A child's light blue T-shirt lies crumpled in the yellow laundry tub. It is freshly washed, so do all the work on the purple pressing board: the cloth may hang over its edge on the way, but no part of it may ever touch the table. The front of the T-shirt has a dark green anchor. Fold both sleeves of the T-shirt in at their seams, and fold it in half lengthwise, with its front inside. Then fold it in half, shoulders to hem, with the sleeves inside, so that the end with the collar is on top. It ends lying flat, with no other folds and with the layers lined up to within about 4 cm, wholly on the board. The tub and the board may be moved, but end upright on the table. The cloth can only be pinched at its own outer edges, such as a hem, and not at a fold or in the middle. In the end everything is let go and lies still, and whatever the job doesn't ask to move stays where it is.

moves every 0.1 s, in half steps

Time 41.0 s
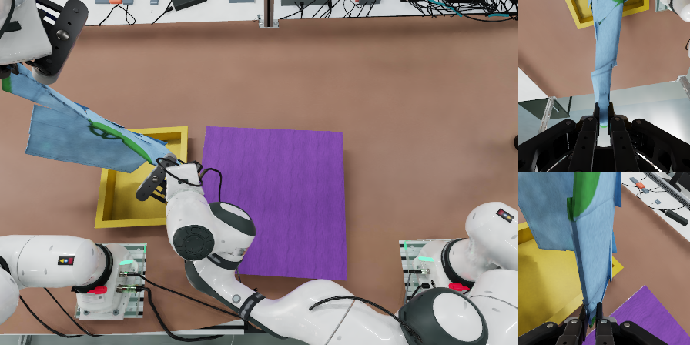C571 R441703321468571563566469569012e567650225 L395606333446584512477500403012e383597232

hold
hold
hold
hold
hold
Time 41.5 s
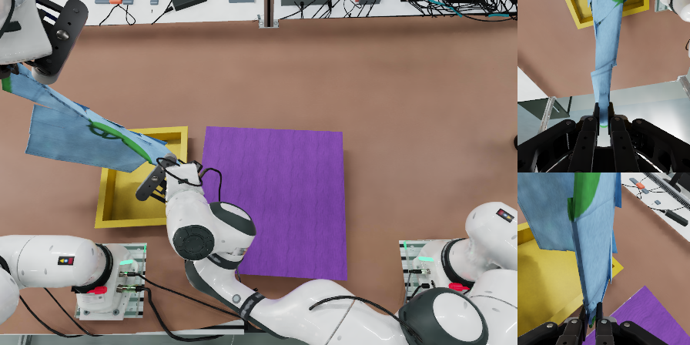C571 R441703321467571563566469569012e567650225 L395606333446584512477500403012e383597232

hold
hold
hold
hold
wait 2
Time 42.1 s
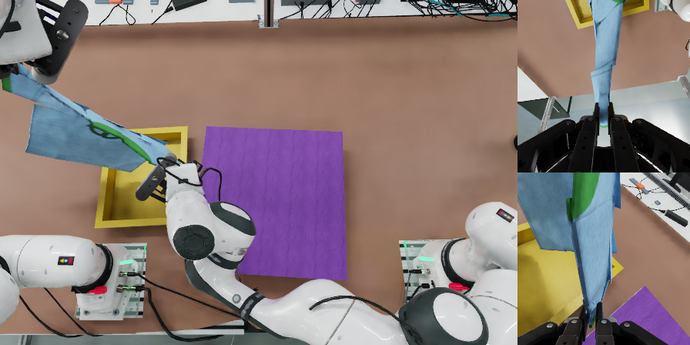C571 R440703321467571563566469569012e567650225 L395606333446584512477500403012e383597232

hold
hold
hold
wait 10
R514476492494492496490 L498494490498498494490
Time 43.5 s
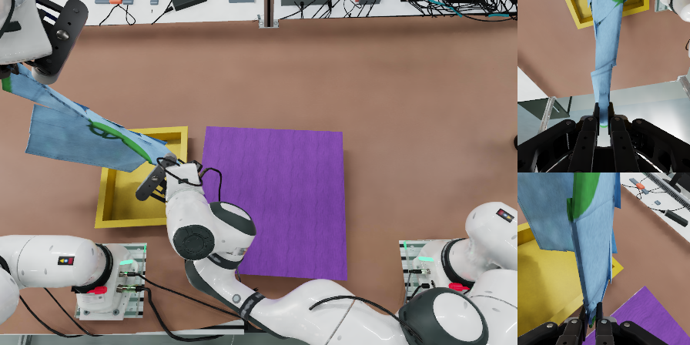C571 R441703321467571563565469569012e568649225 L395606333446584512477500403012e383597232

R528450487488486492490 L496488480498496488490
R542428479482480490490 L495484470496494482490
R540432477482484492490 L495482470496494484490
R549430471478484490490 L495476466496494482490
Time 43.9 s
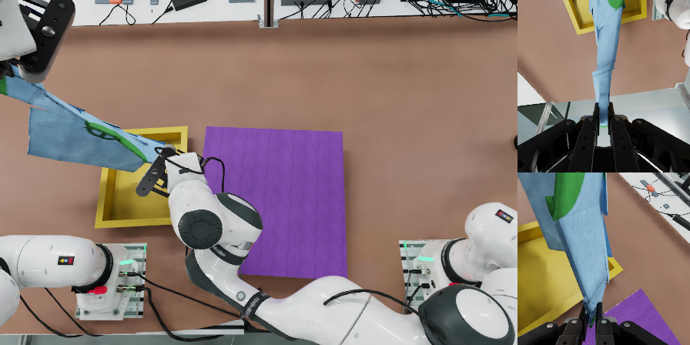C571 R444694320465575556558470576012e571640226 L394605331452587511480501402012e383597231

R553432469478482488490 L499476464494494482490
R557426469478480486490 L499474462494494480490
R546440477484484488490 L499478468494494482490
R548436477484484488490 L499478468494494482490
